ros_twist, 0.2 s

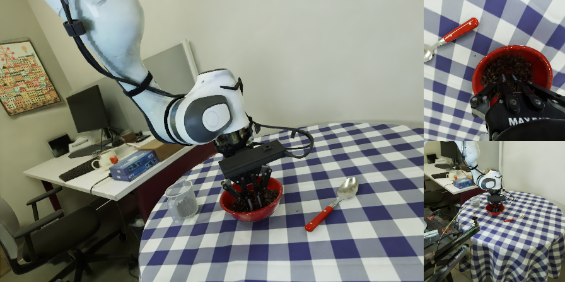R 579 -131 24, 0 0 -100, -65 76 0, 15. Camera 133 -399 382, 76 57 -30, 49 -82 -31

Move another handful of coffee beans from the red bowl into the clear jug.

twist: {linear: {x: 0.000, y: 0.000, z: 0.000}, angular: {x: 0.00, y: 0.00, z: 0.00}}
gripper: {position: 0.000}
